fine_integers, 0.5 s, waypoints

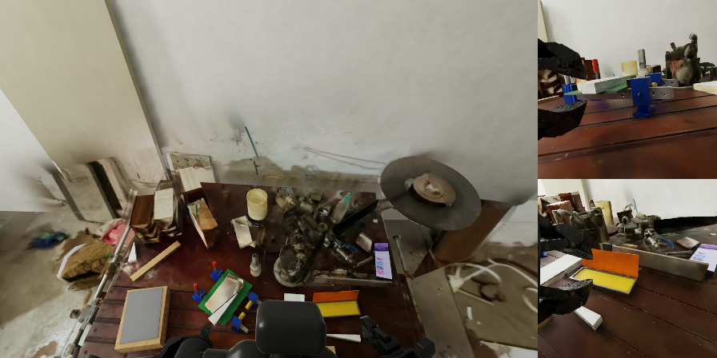R 230 -297 116, 72 36 -60, -54 -25 -80, 33. L 191 274 64, 98 -13 -17, -15 14 -98, 35. Camera -92 34 1226, 68 4 -74, 7 -100 1
23047,-29722,11637,-19225,12201,-5936,3274,19135,27424,6397,-11508,14940,-11341,3497

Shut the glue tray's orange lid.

23043,-29727,11638,-19226,12206,-5937,3334,18550,27979,6565,-11500,14982,-11317,0
